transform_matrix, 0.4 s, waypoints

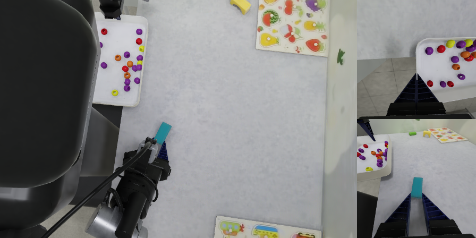R 163 7 37, 16 80 -58, 98 -19 0, 30. L 4 358 47, 8 -13 -99, 2 -99 13, 2. Camera 230 -78 923, -2 17 -98, 99 12 0
right matrix: 0.113 0.981 0.158 0.163 0.569 -0.194 0.799 0.007 0.815 -0.001 -0.580 0.037; gripper: 0.030
left matrix: 0.997 0.016 0.081 0.004 0.026 -0.992 -0.126 0.358 0.079 0.128 -0.989 0.047; gripper: 0.002

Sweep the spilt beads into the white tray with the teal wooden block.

right matrix: 0.253 0.900 0.355 0.194 0.515 -0.436 0.738 -0.044 0.819 -0.004 -0.574 0.037; gripper: 0.000
left matrix: 0.996 0.006 0.085 0.067 0.017 -0.992 -0.124 0.359 0.084 0.125 -0.989 0.047; gripper: 0.000
